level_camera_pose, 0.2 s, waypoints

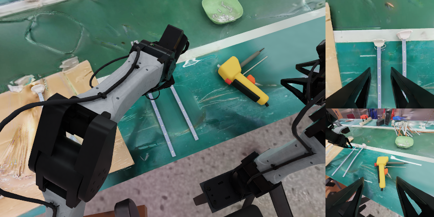R 349 517 331, -62 53 58, 72 8 69, 70. L -21 627 364, -14 92 36, 93 0 36, 43. Camera 695, 3 91 41, 100 -3 0
R587629333438553558572508569070 L495657341486592536593500536043

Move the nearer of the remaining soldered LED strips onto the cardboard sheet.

R587629333438553558572508569071 L494658342484591537593501537043
